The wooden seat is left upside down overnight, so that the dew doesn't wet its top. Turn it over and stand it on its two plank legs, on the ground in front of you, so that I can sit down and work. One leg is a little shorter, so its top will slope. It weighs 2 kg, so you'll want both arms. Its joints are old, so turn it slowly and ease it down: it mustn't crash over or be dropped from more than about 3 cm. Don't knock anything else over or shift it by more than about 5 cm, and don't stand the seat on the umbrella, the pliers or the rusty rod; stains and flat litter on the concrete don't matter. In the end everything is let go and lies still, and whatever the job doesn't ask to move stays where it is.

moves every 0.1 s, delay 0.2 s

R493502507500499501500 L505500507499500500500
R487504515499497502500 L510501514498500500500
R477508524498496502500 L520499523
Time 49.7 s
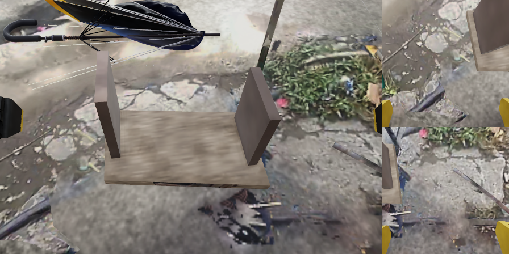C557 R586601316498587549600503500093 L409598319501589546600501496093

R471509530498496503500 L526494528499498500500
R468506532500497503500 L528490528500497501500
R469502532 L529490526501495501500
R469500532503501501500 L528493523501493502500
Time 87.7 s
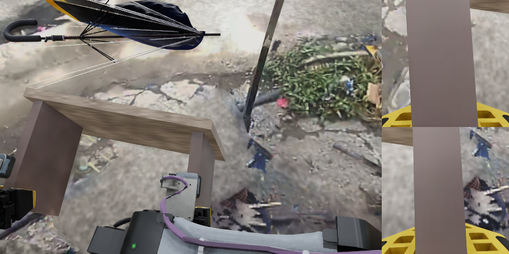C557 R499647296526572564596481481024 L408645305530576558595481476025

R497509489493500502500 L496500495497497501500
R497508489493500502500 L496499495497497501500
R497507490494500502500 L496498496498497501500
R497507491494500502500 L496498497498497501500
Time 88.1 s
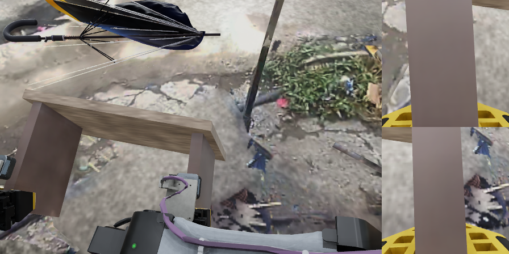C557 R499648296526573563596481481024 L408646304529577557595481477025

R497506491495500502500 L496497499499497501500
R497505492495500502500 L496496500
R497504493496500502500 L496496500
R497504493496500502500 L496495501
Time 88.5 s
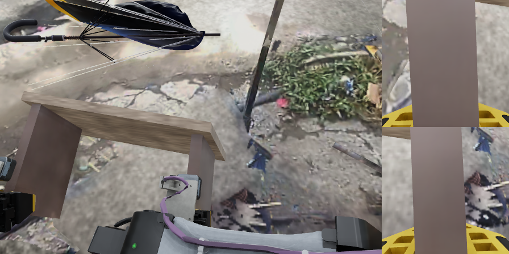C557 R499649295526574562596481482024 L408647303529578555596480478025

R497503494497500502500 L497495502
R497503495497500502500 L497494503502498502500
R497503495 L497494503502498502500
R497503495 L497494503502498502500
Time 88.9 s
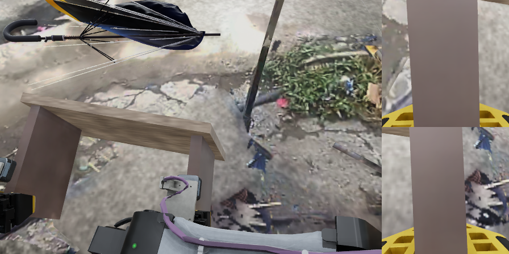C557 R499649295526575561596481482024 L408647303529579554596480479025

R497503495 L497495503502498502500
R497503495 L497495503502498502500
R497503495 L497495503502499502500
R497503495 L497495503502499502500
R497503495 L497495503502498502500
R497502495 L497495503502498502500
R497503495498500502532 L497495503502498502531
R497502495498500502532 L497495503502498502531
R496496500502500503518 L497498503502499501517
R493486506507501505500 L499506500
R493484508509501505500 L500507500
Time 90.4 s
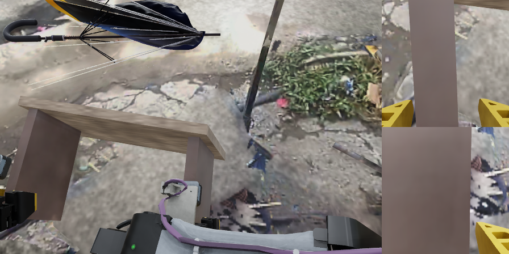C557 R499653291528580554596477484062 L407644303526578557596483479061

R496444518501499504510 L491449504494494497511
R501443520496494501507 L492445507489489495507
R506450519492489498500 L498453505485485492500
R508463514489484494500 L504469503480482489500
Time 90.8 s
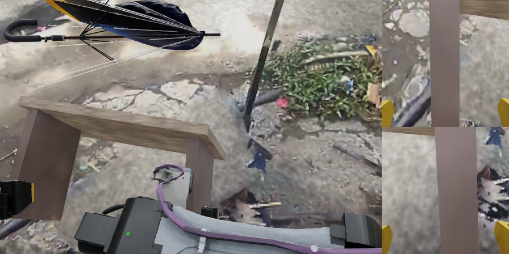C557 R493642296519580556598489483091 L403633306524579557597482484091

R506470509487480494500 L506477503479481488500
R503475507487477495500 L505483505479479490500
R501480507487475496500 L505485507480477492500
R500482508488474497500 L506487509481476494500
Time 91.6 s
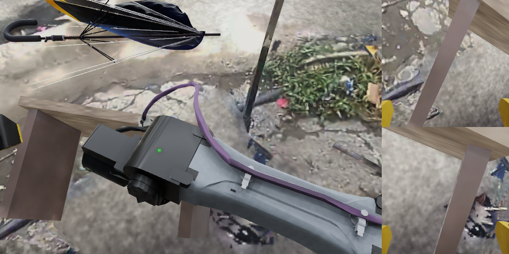C557 R491628307507589545597483518092 L404616315519590539592470526092

R489480512496469504500 L507493518488472501500
R487478513498469505500 L508494519490472502500
R486477514499469507500 L509496519491472503500
R486477515501468507500 L511497519493472504500
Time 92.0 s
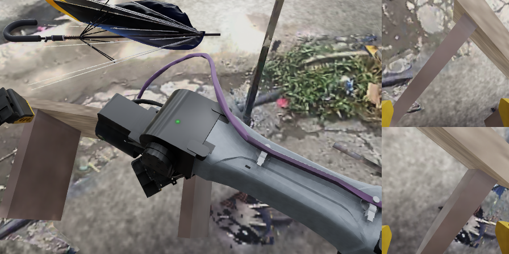C557 R491626311499592539588483544092 L408613321512594532582472549092

R486478516502468507500 L512497520495472504500
R486477516503468508500 L513498520497472505500
R485475516504468509500 L514499520498471505500
R486476516506468509500 L516500520500472506500
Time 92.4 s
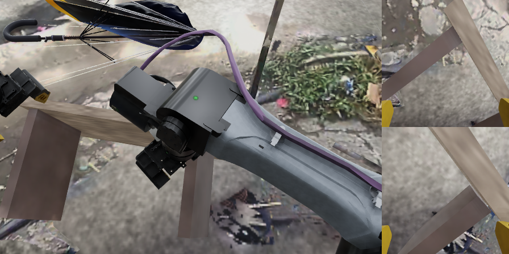C557 R490624316490593534573484566092 L414612328504596529569476569092

R486477517507468509500 L518500520501472506500
R487478517508469508500 L518501518503473506500
R488478515508472508500 L516501516503475506500
R488479512508476509500 L511502512503479506500
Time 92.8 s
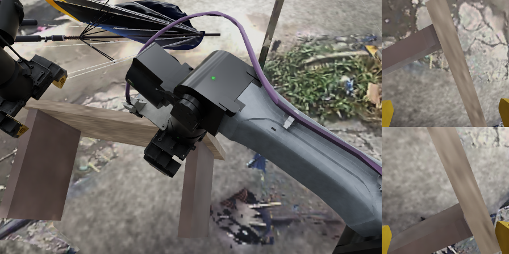C557 R490623322480593532554483583092 L422611335495596529551477583092

R488480511508479509500 L508502510503482506500
R489482509507482509500 L506504507503485506500
R490484508506484508500 L506503507502488505500
R492486506505486508500 L506503507502490505500
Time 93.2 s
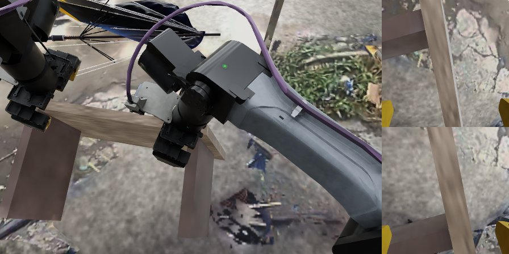C557 R489622326474592531536480591092 L428612338488595530535476590092

R492486504505489508500 L504502507502492505500
R492489504504490507500 L502504504501494505500
R492490504504491507500 L501505502500495505500
R493491505504492508500 L501508502500496506500
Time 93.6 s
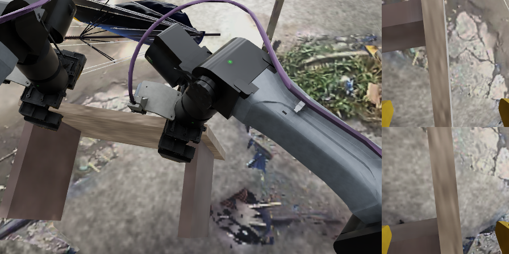C557 R489622328471591530527478594092 L431613339484594531527474593092

R493492505503493507500 L501509502499497506500
R493489503503495508500 L501509502499498506500
R491485502503495508500 L499509502498499505500
R491485501503496508500 L499509502498499505500
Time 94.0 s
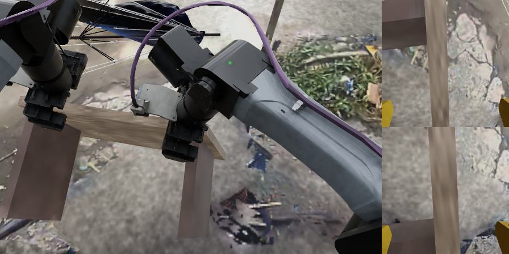C557 R490624329471591529523477595092 L432613339483593531523473594092

R492485501503496508500 L499509502498500505500
R492485501503497508500 L499509502498500505500
R494487500502497507500 L499508501498500505500
R496490500502498505500 L499505501499500503500
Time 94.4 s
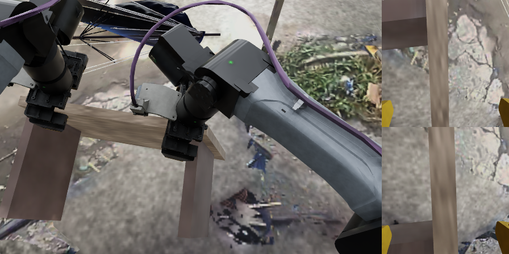C557 R489623330468590529521477595092 L432614339481593531522474594092

R497495500501499503500
hold
R500503500
R501503500
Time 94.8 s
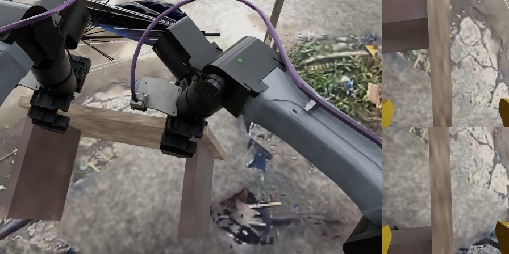C557 R487619330462587531521476595092 L432616339478593529523476594092

R501502500
hold
hold
R494509503500501497500 L496510503501501497500
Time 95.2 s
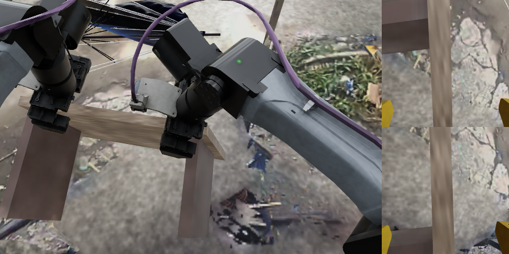C557 R487620330462588530521476595092 L432616339478593529523476594092

R489518506501502495500 L493521505501502494500
R489518506501502495500 L494517505502502494500
R487525510501502495500 L495507509506502493500
R486528511501502495500 L498499511508503493500
R487529512501502495500 L499501509507504493500
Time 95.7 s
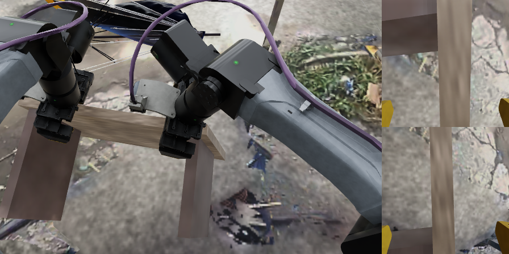C557 R486621330463588530520476595092 L430626339477595523522482596092

R488530511501502495500 L499502508506503494500
R491527508500502495500 L500497507506503494500
R492527507500502495500 L501494506506503494500
R492528506499502495500 L500492506506503495500
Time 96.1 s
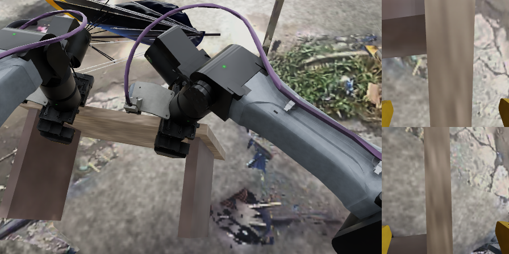C557 R484624332464588531520475595092 L429631341480595525522479595092

R493530506499502494500 L499494504505503495500
R493531506499502494500 L499494504505503495500
R493531505499502494500 L499495504504503495500
R493530505499502494500 L499493504505503495500
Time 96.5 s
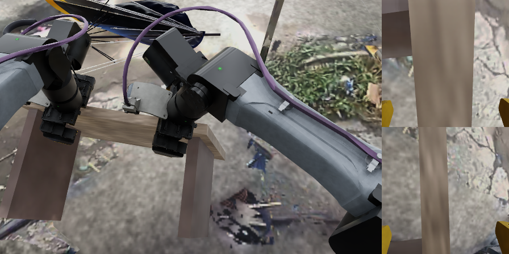C557 R483626334463587532521474594092 L429633342481595527522478595092

R494527504499502494500 L500491503505502496500
R495525503499502494500 L500490502504502496500
R496523502499502495500 L500487501504502496500
R496522502499502495500 L500487501504502496500
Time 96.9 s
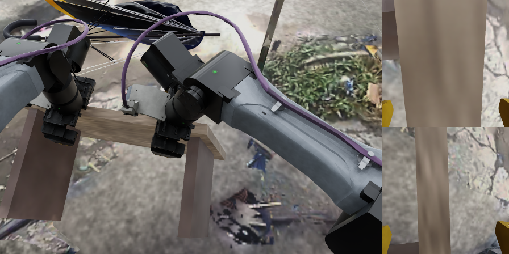C557 R482628335464588532521474594092 L428635343482595527522477595092

R496522502498502495500 L500487501504502496500
R497521502499502495500 L500487501504502496500
R497518502499502495500 L500488500504502497500
R499510501499501497500 L501491500503502498500
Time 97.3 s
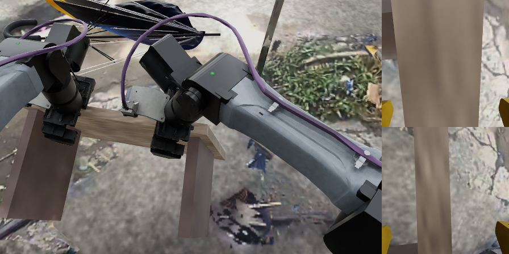C557 R482630335465588532520474594092 L428635343483595528522476595092

R500504501 L501496501
R501498501
R501497501 L500502501
R501497501
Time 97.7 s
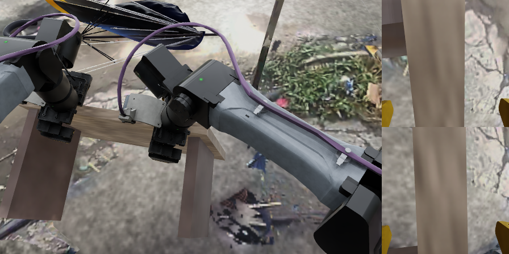C557 R481635335469590531520474594092 L428632343486594531523472593092

R501497501
R501497500
R501499500
hold
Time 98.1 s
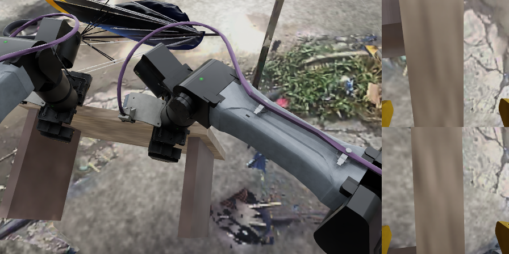C557 R481634335468589532521474594092 L428632343486594531524472593092

R502501499
R502502499
R501502499
hold
hold
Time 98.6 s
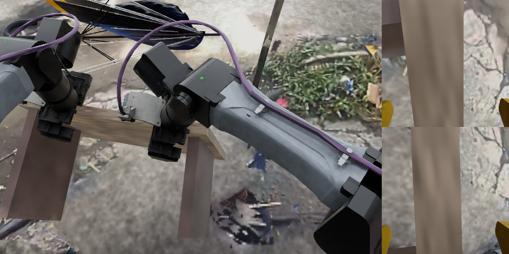C557 R481634335468589532521474594092 L428632343486594531524472593092

hold
hold
hold
R500499500500500500460 L500501500499500500460
R500499500500500500460 L500502500499500500460
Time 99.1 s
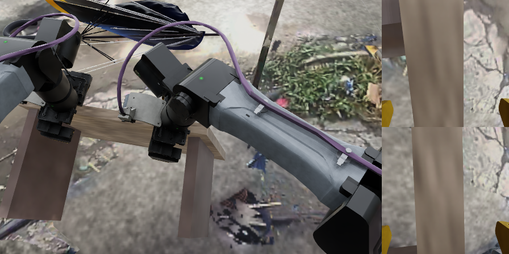C557 R481634335469590531520474594092 L428632343486594531524472593092

R500500500500500500460 L500501500499500500460
R500500499500500500460 L500501500499500500460
R500500500500500500460 L500501500499500500460
R500501500500500500476 L500500501500500500476
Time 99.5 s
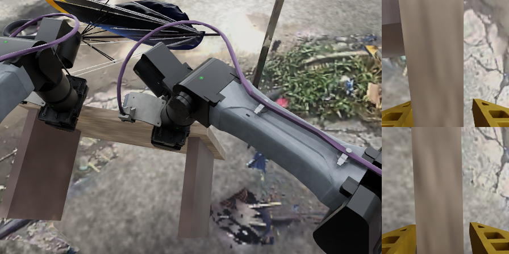C557 R481634335469590531521474594034 L428632343486594531524473593034

R500500500500500500479 L500500502500500500478
R500500499500500500479 L500500501500500500478
R500500500500500500479 L500500501500500500479
R500497500 L500496501
R500494500 L500493501
R500486500501500500490 L500486500501500500490
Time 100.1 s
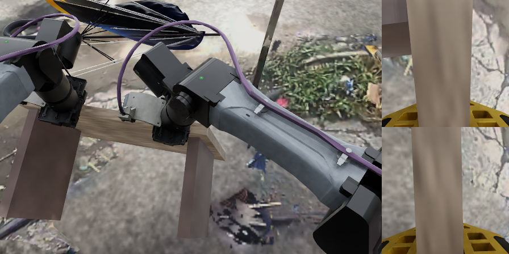C557 R481634335469590532521474594022 L428632343486594531523473593022

R501479500503499500490 L501479499
R503469499505499500490 L502467498505500500490
R504458497508498500490 L503456497508500500490
R505448497513497500490 L504444496513499499490
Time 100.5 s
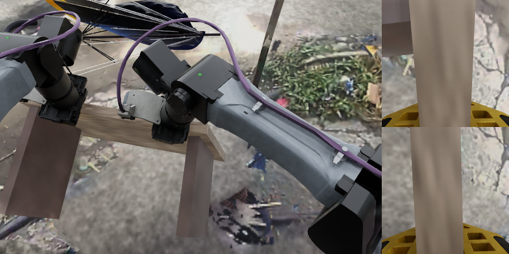C557 R481634336470590530523476594022 L429632344486595529524474594022

R506440497517497500490 L503434495517498500490
R508435497522497500490 L505428494522498500490
R509431496525496499490 L506422492526498499490
R508435495524496500490 L505427491524498499490
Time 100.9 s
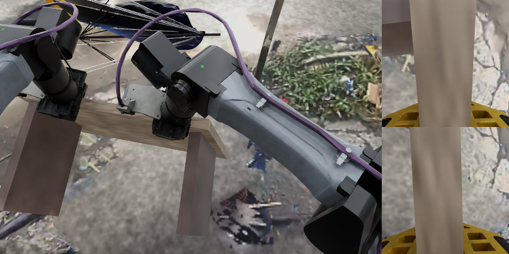C557 R482629336471590532523475594022 L430628345488595530524473593022

R509432495529495500490 L505424489528497499490
R510433496532495500490 L507424488532497499490
R512435498536494499490 L508426489535497498490
R511436500538494498490 L508428490538497497490
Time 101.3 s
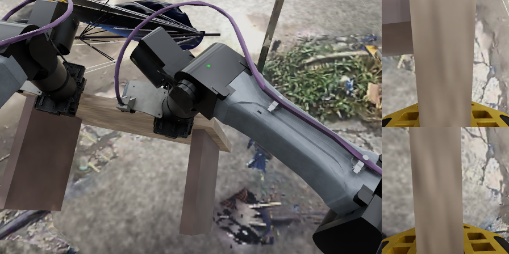C557 R484624334473588539524467591022 L432622344488592537524466591022

R510439503540494498490 L507430494539497497490
R510439507542494498490 L508431498541497497490
R511439509543495498490 L509431500543498497490
R511437510544495497490 L509430501544498496490
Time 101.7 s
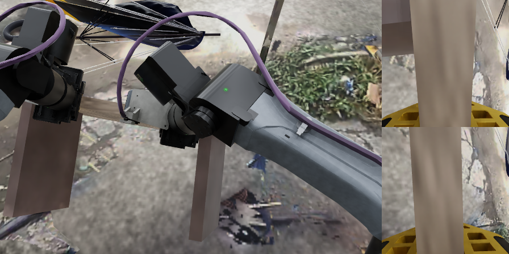C557 R487620331473581551522453586022 L435617339488585551522452585022

R511435510546496497490 L509428502545498496490
R508434511540496498490 L506427505540499497490
R506433512535497498490 L504428507535500497490
R508435517537498497490 L506430510537499496490
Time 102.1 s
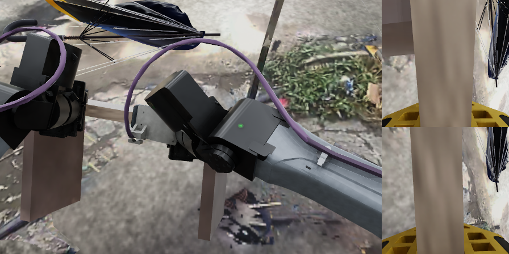C557 R490620329472572564519439577022 L437616335488575565520438576022

R511435514541498497490 L509430507541500496490
R513435510545498497490 L512429502545500495490
R516435514547500497490 L514429504547499495490
R518436519547503497490 L516430508548499494490
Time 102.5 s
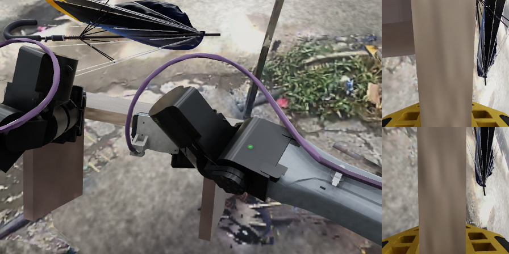C557 R490617327470564571515430570023 L437614333488568572520430569022

R521436522547506497490 L518429509549499493490
R522436520546507498490 L519427505549500493490
R520436518539507500490 L517427503542501494490
R518437517533508501490 L514427502535502494490
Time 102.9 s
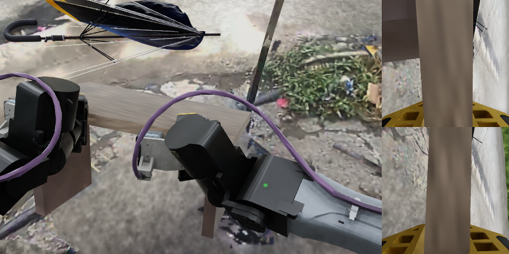C557 R491616325466547581509415552025 L439613333487551585519417552023

R518436514533508501490 L514427498536503494490
R517437511531508502490 L514428497534503494490
R516437510528507503490 L512428496532504494490
R515436509524507504490 L511428496528504495490
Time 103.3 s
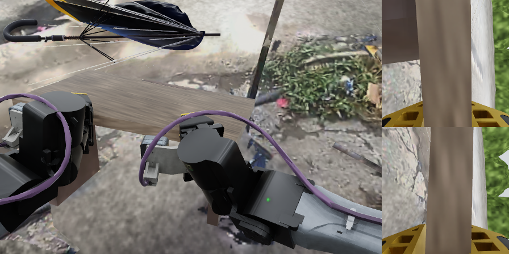C557 R493615327466536587507409540026 L441613334485539591518411542023

R514436508522507504490 L510429495526505495490
R513436507522507504490 L510429495526505495490
R513436507522507504490 L510429495526505495490
R516436505527506504490 L512428492531505495490
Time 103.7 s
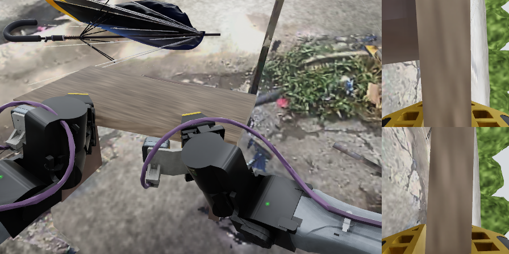C557 R493615328467533589506407536026 L441612334485536592518409538023

R519438502532505504490 L515431488536505494490
R521439499536505504490 L517433484540505494490
R520443498538505504490 L517439483541505493490
R520445497538505505490 L515441483542505493490
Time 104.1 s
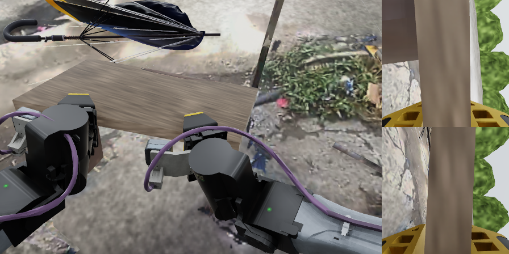C557 R495615328467525591505404528025 L443611333484527595518406530023

R517446498533505506490 L513444485536506494490
R513448500528506507490 L508446488529505494490
R510453503523506508490 L506453491524505494490
R510462503520506508490 L506463492522505495490
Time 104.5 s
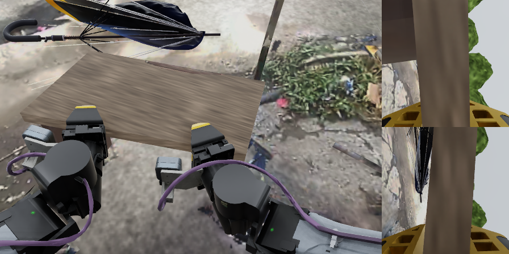C557 R497617326465511593501401512025 L445613331484509598517402512023

R511470502518506507490 L507473493520506494490
R512475503517507508490 L508478494518506494490
R513479503516507508490 L508480495517506495490
R513485503514506509490 L509485495515506496490
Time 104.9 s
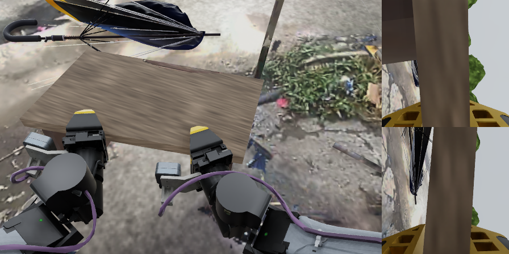C557 R497619326465505593501400506025 L445615330484503599517402506023

R513489502511506508490 L509488495513506497490
R513492502508505508490 L509490496511506498490
R512491502507505507490 L509487496509507499490
R512494503504505506490 L509490497507507499490
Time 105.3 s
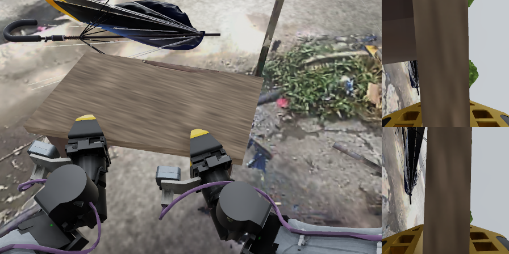C557 R497621326466499594503400500024 L445619329483498599514401501023

R512496503503504506490 L509492497505507500490
R512499503501504506490 L509495497503506500490
R511502503501504506490 L509498498502506500490
R511505503500504505490 L508501498502506500490
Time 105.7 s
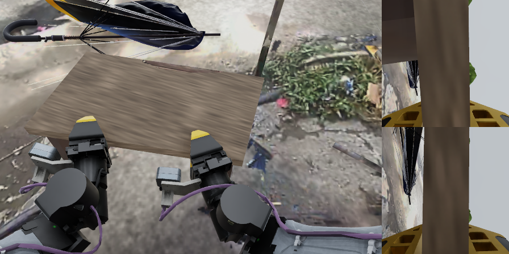C557 R497622326466497594504400499024 L445619329483497598513401499022

R511505503500504505490 L508501498501506500490
R511507503499504504490 L508502498501506500490
R511508503499504504490 L508504498501506500490
R511508503499504503490 L508504498501506500490
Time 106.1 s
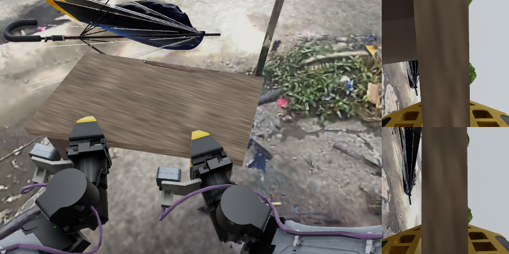C557 R497622326467497594506400499024 L445619329483497598513401499022

R511508503500504503490 L508504498501506500490
R511508504500503502490 L508504498501507500490
R511508504500503502490 L508504499501507500490
R511508504499503502490 L508503499500506501490
